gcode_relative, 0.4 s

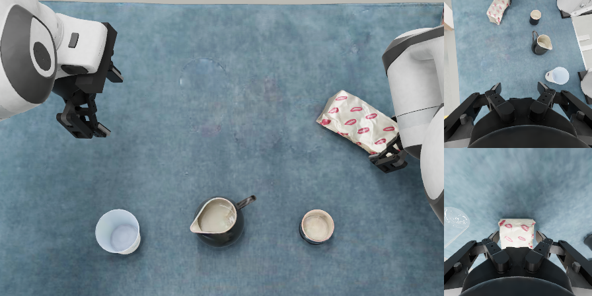R 394 -316 21, 19 28 -94, -84 54 -1, 85. L 391 162 194, -6 -34 -94, -99 16 1, 85. Camera 38 -10 1006, 33 0 -94, -1 -100 0

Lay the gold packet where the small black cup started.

T1 G91 G1 X-11.2 Y-18.2 Z57.0 A0.2 B0.1 C0.2 S85.0
T2 G91 G1 X0.0 Y0.0 Z0.0 A0.0 B0.0 C0.0 S85.0
